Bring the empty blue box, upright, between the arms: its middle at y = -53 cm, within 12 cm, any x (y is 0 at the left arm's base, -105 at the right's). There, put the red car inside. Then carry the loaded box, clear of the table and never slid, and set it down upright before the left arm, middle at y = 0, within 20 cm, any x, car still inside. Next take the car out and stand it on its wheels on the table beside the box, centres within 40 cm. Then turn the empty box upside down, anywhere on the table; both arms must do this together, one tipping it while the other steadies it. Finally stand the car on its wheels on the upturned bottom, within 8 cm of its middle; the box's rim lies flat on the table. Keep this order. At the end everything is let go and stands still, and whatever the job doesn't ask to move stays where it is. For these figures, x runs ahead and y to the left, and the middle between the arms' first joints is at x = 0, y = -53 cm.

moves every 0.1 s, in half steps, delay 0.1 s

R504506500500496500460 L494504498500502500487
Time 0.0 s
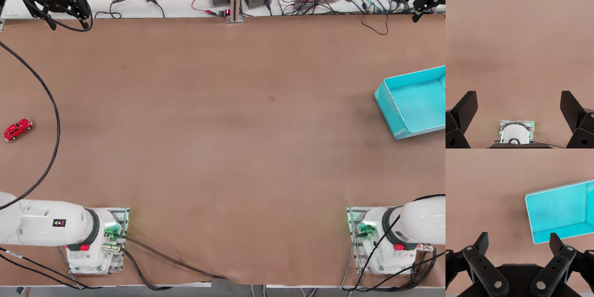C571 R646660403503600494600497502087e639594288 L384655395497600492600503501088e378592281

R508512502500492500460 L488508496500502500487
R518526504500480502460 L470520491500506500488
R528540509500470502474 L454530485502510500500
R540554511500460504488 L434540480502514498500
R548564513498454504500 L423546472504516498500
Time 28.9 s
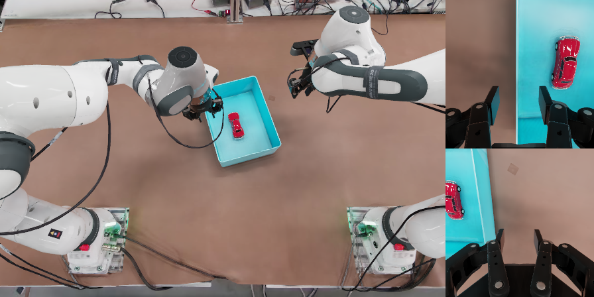C571 R563713374490599497596511525045e626594285 L478722357510599503595490529045e395596287

L494496494
hold
L504500500
L506504502
L506504502
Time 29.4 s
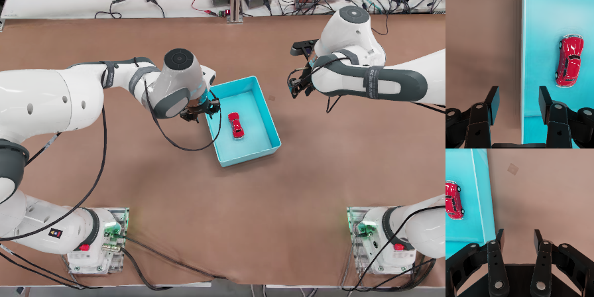C571 R563713374490599497596511525045e626594285 L477721356509600503595490528045e394595284

L506504504
L506504504
L506504502
L506504502
L506504502
L506510504
L506516504
L508530504
L508544504
L508558506
L506570506
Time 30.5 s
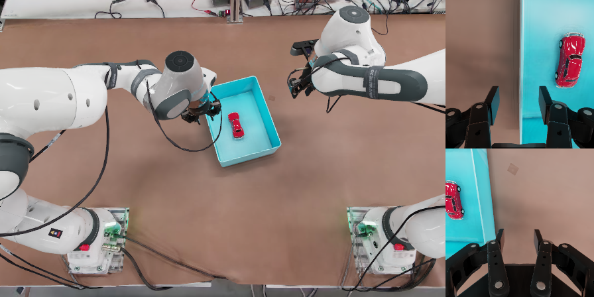C571 R563713374490599497596511525045e626594285 L478724356511599502595489528045e395596286

L504574508
L504574506
L504564506
L506554506
L506538506
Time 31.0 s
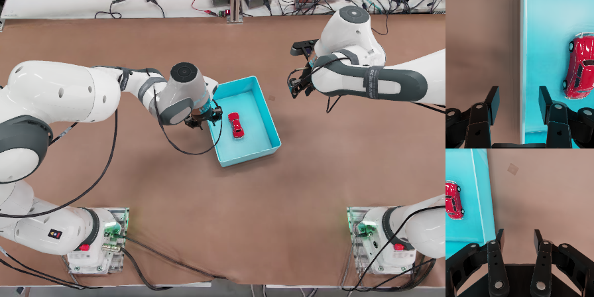C571 R563713374490599497596511525045e626594285 L479738356511599501595489528045e398601296

L504526508
L504514508
L504504510
L502500510504500502460
L502498508504500502460
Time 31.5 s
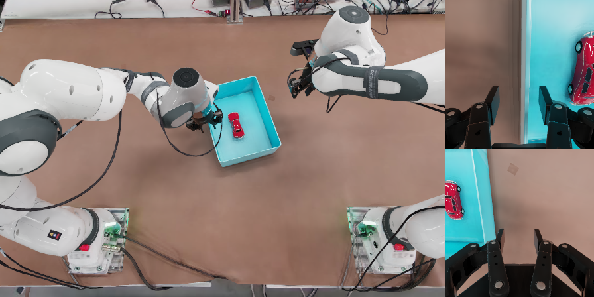C571 R563713374490599497596511525045e626594285 L479742356511599501595489528045e400603299

L502498508504500502460
L500500508504500504474
L500500506504498504491
L498500504502498502495
L498490504500498502495
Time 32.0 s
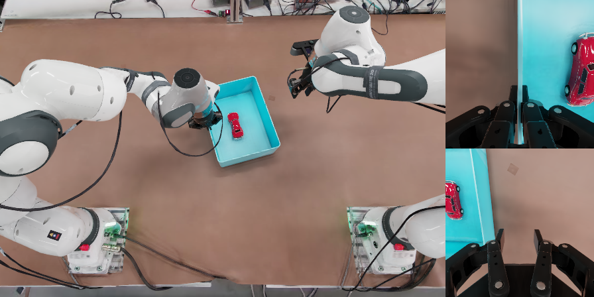C571 R563713374490599497596511525045e626594285 L480742356511599503596489527005e400603299

L498480504500498500495
L498460504
L498438504502498498495
L498428504
L498424500
L498434498
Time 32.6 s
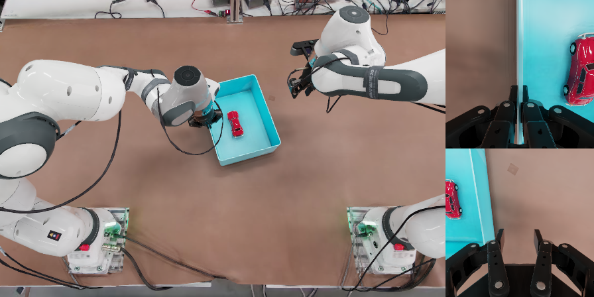C571 R563713374490599497596511525045e626594285 L480739357510599503595489528005e400602297

L498448496
L498460496
L498470494
L498472494
L498472494
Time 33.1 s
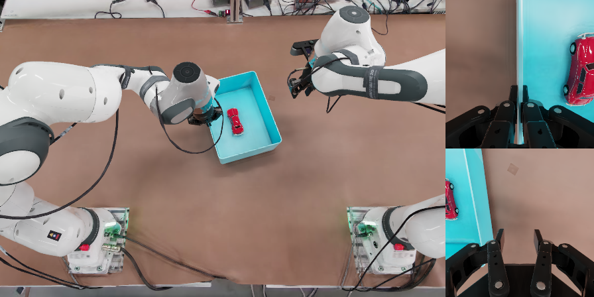C571 R563713374490599497596511525045e626594285 L480735357510599504595489529005e399600294

L496472496
L494478498
L494486498
L494496496
L496504496
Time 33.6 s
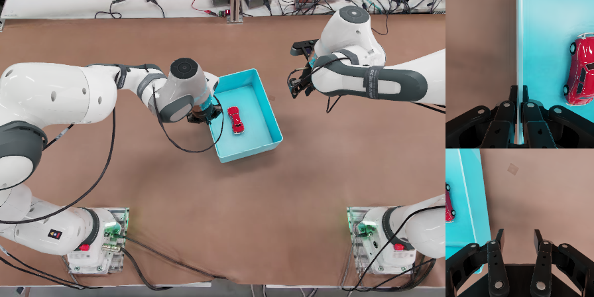C571 R563713374490599497596511525045e626594285 L480731357511599504595488528005e397599292

L498506496
L502506500
L504504502
L506502504
L506502504
L506502504
L506502504
L506502504
L504502504
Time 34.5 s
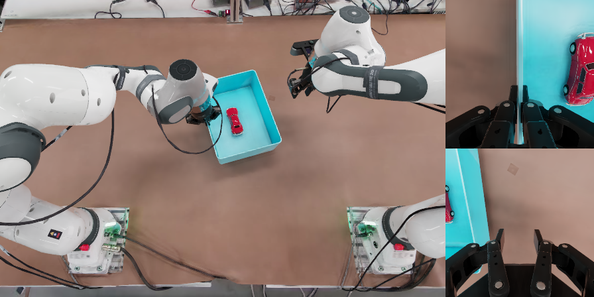C571 R563713374490599497596511525045e626594285 L479731356511599504595488528005e397598292

L504502504
L504502502
L502502502
L494502502
L486502502
L466502501500502498495
L446502499
L420500494
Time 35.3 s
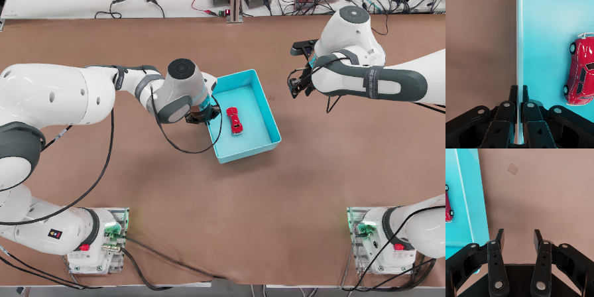C571 R563713374490599497596511525045e626594285 L479732357512599503595488528005e397598292

L400496490
L390488485
L386484483
L386482481
L386482481
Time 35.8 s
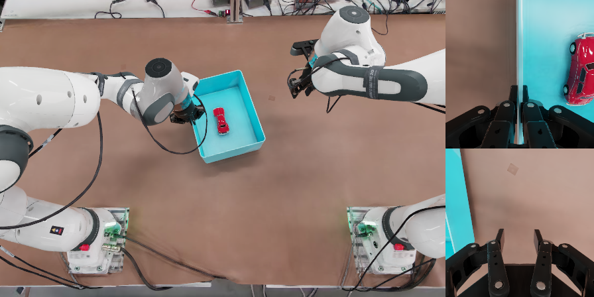C571 R563713374490599497596511526045e626594285 L463734358514599502595486527005e392596287

L388482481
L388484483
L388486485
L388486485
L388486485
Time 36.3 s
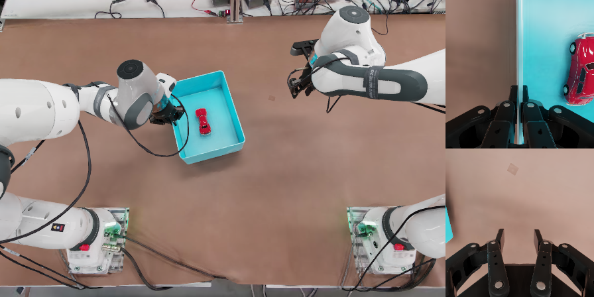C571 R563713374490599497596511526045e626594285 L447733357514599502595486527005e389593279

L390486483
L390486483
L392486481
L392484481502502502495
L394484481
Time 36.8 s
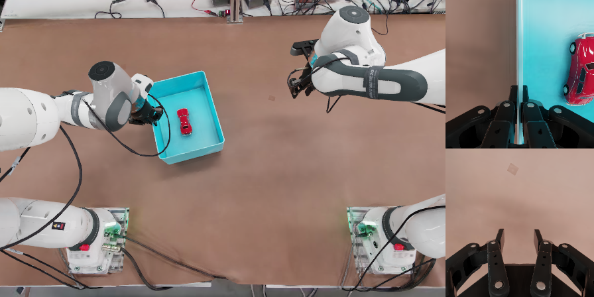C571 R563713374490599497596511526045e626594285 L426733356513599503595487527005e385591271

L396484480
L397486478
L399486476
L399486474
L401484474
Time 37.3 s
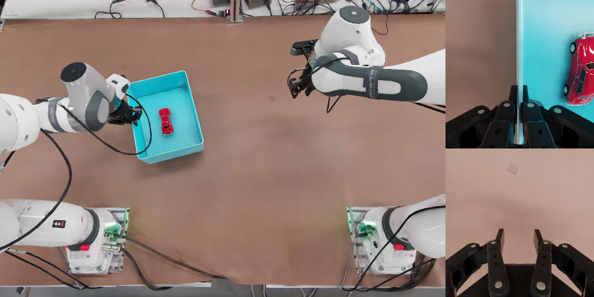C571 R563713374490599497596511526045e626594285 L407733357512599504596487526005e382590267

L403484472
L409488472
L413492472
L429502472
L443512473496502504495
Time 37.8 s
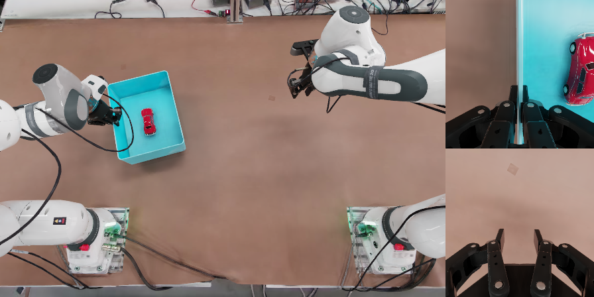C571 R563713374490599497596511526045e626594285 L390733356513599505595486527005e380590264

L465528475496504504495
L478540479496504506495
L488548486496504506495
L492552488496502506495
L496546490496504504495
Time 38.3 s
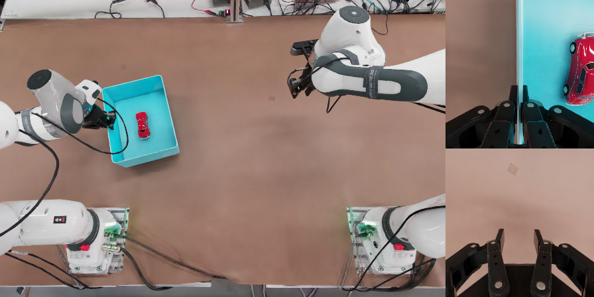C571 R563713374490599497596511526045e626594285 L385737354512599505595487527005e379590267

L498536490496504504495
L502522490
L504510492
L506504490
L506504490
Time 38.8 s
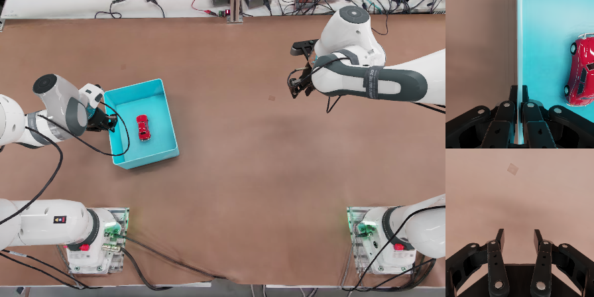C571 R563713374490599497596511526045e626594285 L384742354511599504596489527005e379591273

L506504490496504502540
L504504490496502502540
L504504490496500500540
L502504492496498500526
L496490492496496500513
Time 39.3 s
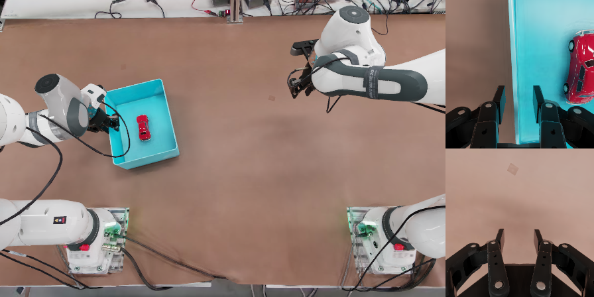C571 R563713374490599497596511526045e626594285 L385742353510599503596490524038e379591272

L492478494498496502500
L496448498498498504530
L500420502500498508530
L522404511500498510528
L542398515502498510514
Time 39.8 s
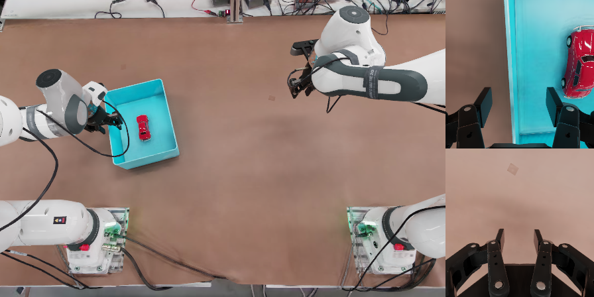C571 R563713374490599497596511526045e626594285 L386738353507600500597493525067e379590268

L562408517502500510500
L572420520500500510500
L562442515500500510500
L550458515500500508500
L526476509
